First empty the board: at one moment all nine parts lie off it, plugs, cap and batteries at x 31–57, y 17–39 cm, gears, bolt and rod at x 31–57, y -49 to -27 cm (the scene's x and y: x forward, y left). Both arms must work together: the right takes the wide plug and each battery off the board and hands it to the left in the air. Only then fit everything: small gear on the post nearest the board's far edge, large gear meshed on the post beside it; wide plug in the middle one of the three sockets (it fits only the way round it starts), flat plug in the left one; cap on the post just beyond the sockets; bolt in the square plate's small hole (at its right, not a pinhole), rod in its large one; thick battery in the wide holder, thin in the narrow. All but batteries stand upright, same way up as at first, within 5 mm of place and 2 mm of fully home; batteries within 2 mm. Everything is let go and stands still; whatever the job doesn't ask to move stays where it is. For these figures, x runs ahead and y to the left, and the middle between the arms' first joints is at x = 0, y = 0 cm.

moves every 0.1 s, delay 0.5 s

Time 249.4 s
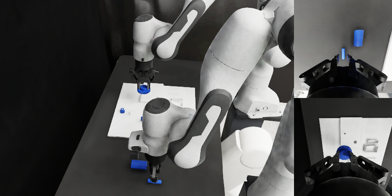C540 R494695498500600500599500489031e587562494 L505711391500600501514499599031e576559379

R477523476
R479526479
R481525481
R483523485
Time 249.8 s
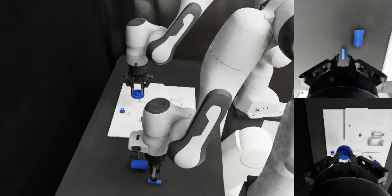C540 R487695490500600500599500489031e582564491 L505711391500600501514499599031e576559379

R485521488
R486519490
R487518491500503502490
R487517491500502502490
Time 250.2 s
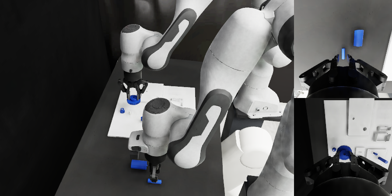C540 R484700485502600500599499489031e578568489 L505711390500600501514499599031e576559379

R488517491499502502490
R488517491499503502490
R488514491499503502490
R488512492
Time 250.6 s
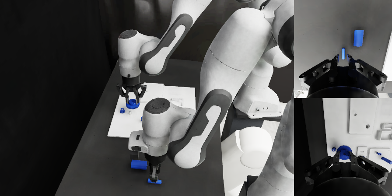C540 R483704484503600501599498489031e574570488 L505711390500600501514499599031e576559379

R488509492
R489508492
R489507492
R489507492
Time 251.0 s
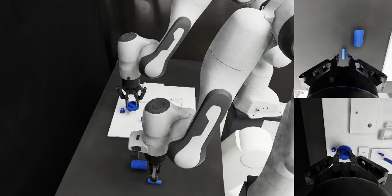C540 R483707484503600501599498489031e573571487 L505711390500600501514499599031e576559379

R491507493
R494506495
R497504498
hold
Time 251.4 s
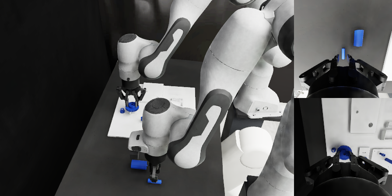C540 R482707483502600500599498489031e572572487 L505711390500600501514499599031e576559379

hold
R500497500
R501497500
R501498501
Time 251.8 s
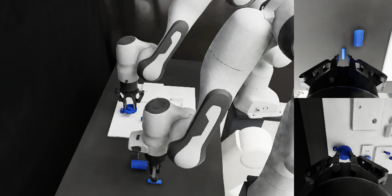C540 R480709481501600500599499487031e570573486 L505711390500600501514499599031e576559379

R502498501
R502498501
R502498501
R502498501
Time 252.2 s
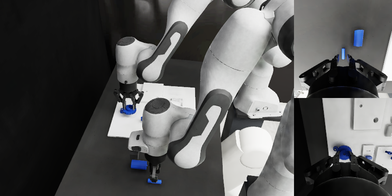C540 R479709481501600500599499487031e570574486 L505711390500600501514499599031e576559379

R502498501
R502500501
R502501500
R502503500
R502504500
R502505500
R502506500
R502507500
R502508500
R502509500
R502509500
R501510500
R501509500
R500509500
R500508500
R500507500
R500506499
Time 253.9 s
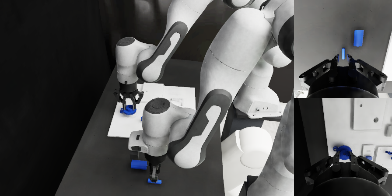C540 R480710481501600500599499486031e569574486 L505711390500600501514499599031e576559379

R499506499
R500506499
R500505500
R500503500
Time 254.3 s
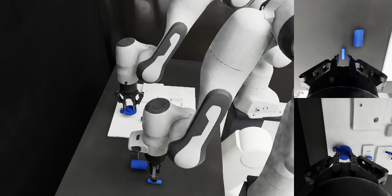C540 R480711481501600500599499486031e569574486 L505711390500600501514499599031e576559379

hold
hold
hold
hold
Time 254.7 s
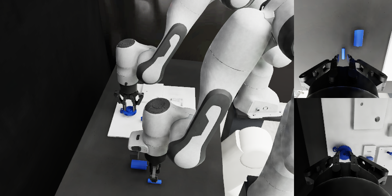C540 R480712481501600500599499486031e568575486 L505711390500600501514499599031e576559379

hold
hold
hold
hold
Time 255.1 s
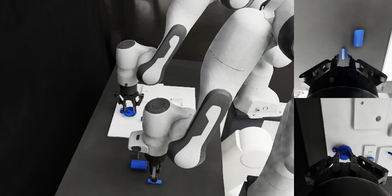C540 R480713481501600500599499487031e568575486 L505711390500600501514499599031e575559379

hold
R500500500 L500506500
R500502500 L500511501
R500503500 L500516501
R500505500 L499519501
R500505500 L498518501
R500506500 L496518502
R500507500 L495517503
R500508500 L495517503
R501507500 L495515503
R500507500 L494513502
R500507500 L494510501
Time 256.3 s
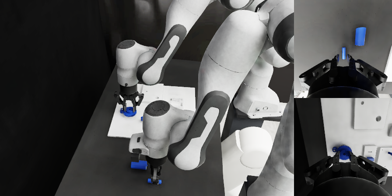C540 R480713481501600500599499487031e568575486 L506714390502600500514500599031e573560380

R500508500 L494508501
R500508500 L494507501
R500508500 L495507501
R500508500 L496506500
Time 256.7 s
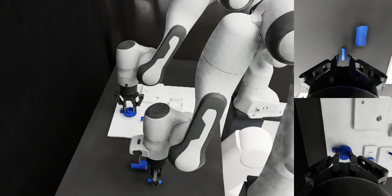C540 R480713481501600500599499487031e568576486 L506716390502600500514500599031e571561382

R500507500 L497505499
R500506500 L498503499
R500505500
R500505500
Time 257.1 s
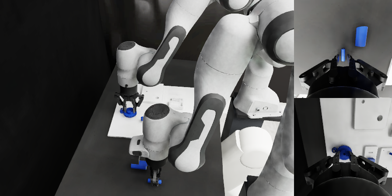C540 R480714481501600500599499487031e567576486 L505717391501600500514499599031e569562382

R500505500
R500503500 L501498501
L501498500
L501498500
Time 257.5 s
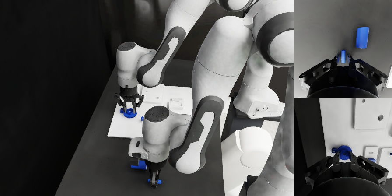C540 R480715481501600500599499487031e567576486 L504719390500600501514499599031e568563383

L501498500
L501498500
L501498500
L501498500
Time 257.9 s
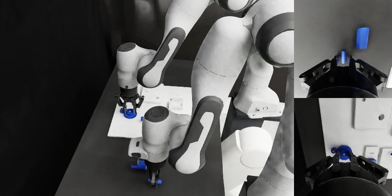C540 R480716481501600500599499487031e567577486 L504719391500600501514499599031e568563383

L501498500
L501498500
L501498500
L501498500
hold
L502499500
L502500500
L503500500
L503500500
L503500500
hold
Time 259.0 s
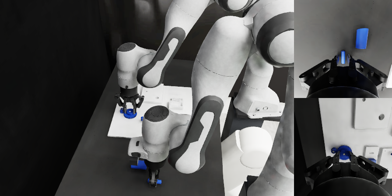C540 R480716481501600500599499487031e566577486 L504718391500600501514499599031e568563383

hold
hold
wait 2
R499500500
R499498500
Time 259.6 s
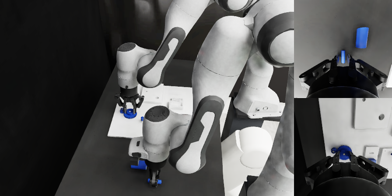C540 R480716481501600500599499487031e566577486 L505718391500600501514499599031e568563382

R499498500500500500517 L500501500500501499469
R499498500500500500517 L500501500500501499469
R499498500500500500517 L499500500500501500473
R499497500500500500511 L498500500500501500482
R497495500 L498500500500501500486
R495494501 L499500500500501500486
R496494501 L499500500500501500486
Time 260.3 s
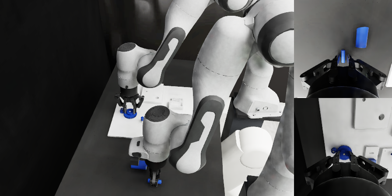C540 R480716481501600500599499487037e566577486 L505718391501600501514499599018e568563382

R496494501
R496494501
R496494501
R496494501
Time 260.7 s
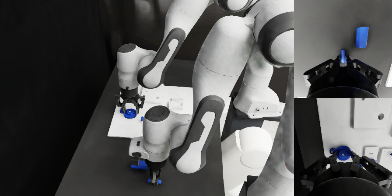C540 R481717481502600500599498487048e566577486 L505718391501600501514499599014e568563382

R496494501
R496485501
R496476501
R496463501 L499488500
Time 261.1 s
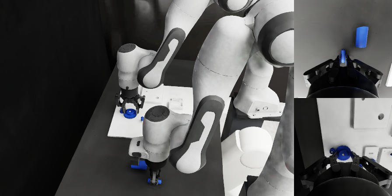C540 R481717481502600500599498487048e567577486 L505718391500600501515499599014e569562382

R496451501 L499476500
R500438511 L501456507
R505429520 L504440514
R512441534 L509448528
R517458543 L513463539500498502490
R522474548502499498500 L517480545
R524486538502499497500 L518495535
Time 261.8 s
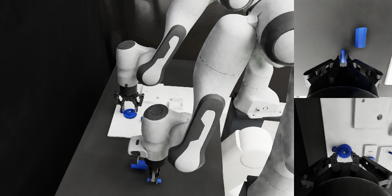C540 R479710481500600499599500487048e569574487 L504714391502600501516499599014e573561381

R525490536502499497500 L518502534
R524489535502498498500 L516503535499497500490
R524487539502498498500 L516502540499497500490
R521485532 L512502533499497500490
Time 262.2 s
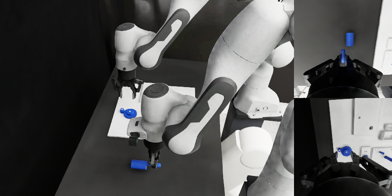C540 R478697493499600498599501486048e575569491 L506700403500600502517498599014e584556378

R521484534 L511502535
R521484536 L510502538
R522485540 L510502543
R521486532 L508503536
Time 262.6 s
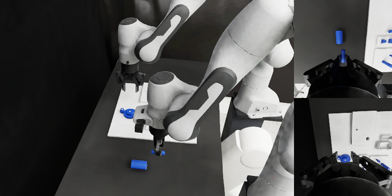C540 R482698504500600499599500486048e577568494 L510700414501600502516498599014e586556379

R521486533 L508505538
R522486534 L507506540499497500490
R522486537 L508507545499497500490
R520486530 L506507538
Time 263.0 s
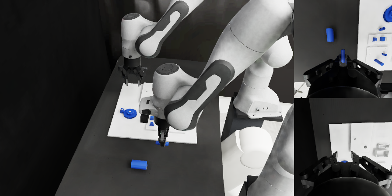C540 R484697513500600499599500487048e578567496 L514699423500600502516498599014e587556381

R521486531 L507507539
R521486531 L507507540498498499490
R522486535 L508507545498498499490
R520486527 L506507538
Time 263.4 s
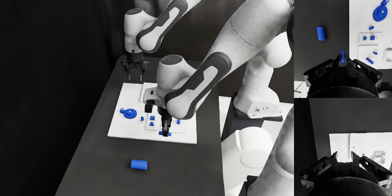C540 R486697524500600500599500487048e579567499 L517698434500600502516498599014e587556384

R520486529 L506508540
R519486530 L506509541499497500490
R519486533 L507508545499497500490
R517486526 L506509538
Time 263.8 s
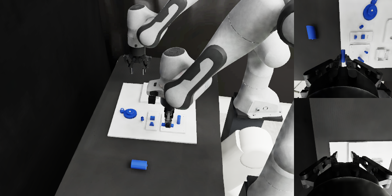C540 R489696536500600501599500487048e579566502 L520698446500600502516498599014e586557387

R515486528 L507509540
R514486529 L507509542
R514486533 L508508546
R511487527 L506509539
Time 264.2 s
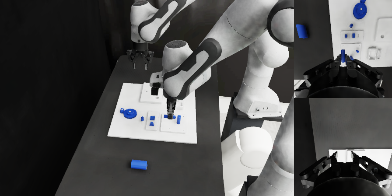C540 R493696547500600502599500487048e580566505 L523697457501600502515498599014e584559392

R511488528 L507509541
R510490529 L507510542
R510491532 L508509547499497500490
R508492525 L506510539
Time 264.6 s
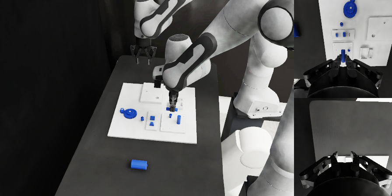C540 R497695557500600502599500488048e581566508 L526697469501600502515498599014e582560396

R507493521 L507511541
R505493516 L507513543
R504492514 L508514548
R504492510 L506514540
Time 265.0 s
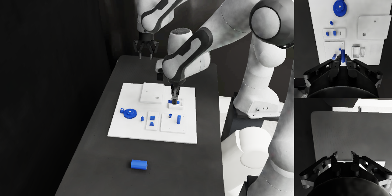C540 R500693567500600502599501488048e581567511 L529697480501600502515498599014e581563401

R503492505 L505522536
R503492501 L503528529
R502492498 L502530525
R502492497 L501529522
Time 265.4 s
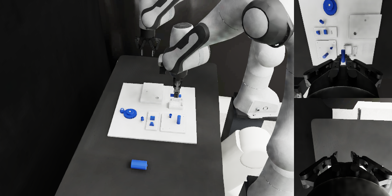C540 R501693575500600502599500488048e580568513 L533697493501600502515498599014e579566407

R501492498 L500528518
R501494498 L499526513
R501496498 L498524510
R501497497 L497522509
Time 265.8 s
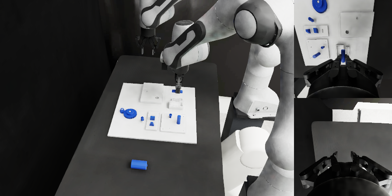C540 R502693576500600502599500488048e580568514 L535700499501600502515498599014e577569412

R501498497 L497521509501498502490
R502498497 L497520509501498502490
R502499498 L497521508501498502490
R502499499 L497518508501498502490
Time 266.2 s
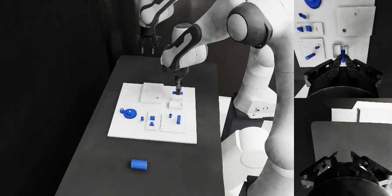C540 R502692576501600500599499487048e580568514 L536705502502600500515500599014e575573416

R503500499 L497516508501498502490
R503501499 L497513507501498503490
R502501499 L497512507502498503490
R502501499 L497511507502498502490
